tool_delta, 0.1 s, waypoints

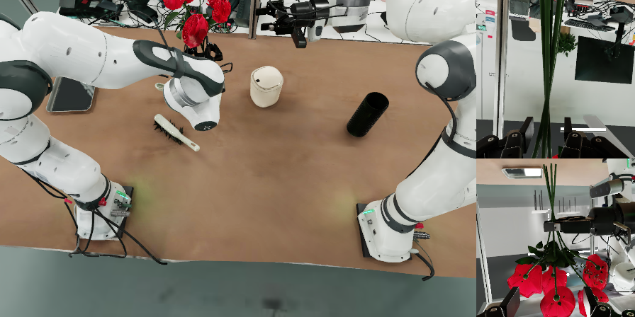R 78 587 810, -98 0 -19, 19 -2 -98, 75. L -120 660 788, -11 -2 99, -99 11 -11, 36. Camera 1030, 1 89 45, 100 -1 0

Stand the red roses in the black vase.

R501499501500501500499 L512435503511503510464
